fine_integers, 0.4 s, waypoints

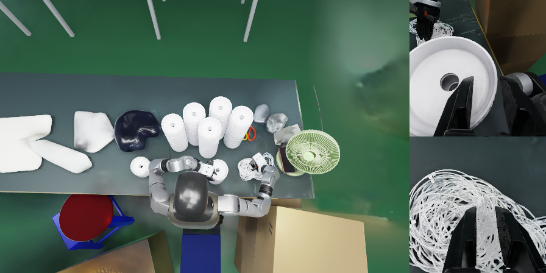R 238 -320 32, 48 36 -80, 58 -81 -1, 18. L 129 -90 178, -28 -75 -60, -94 34 1, 27. Camera -19 -33 1155, 35 -1 -94, 2 -100 1
23817,-32022,3188,-26701,-8567,-8833,1775,12915,-8995,17821,13204,-18755,6503,2661

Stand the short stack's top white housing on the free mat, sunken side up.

23763,-31844,2927,-26689,-8484,-8783,1666,12479,-9070,17635,13020,-18768,6314,2606
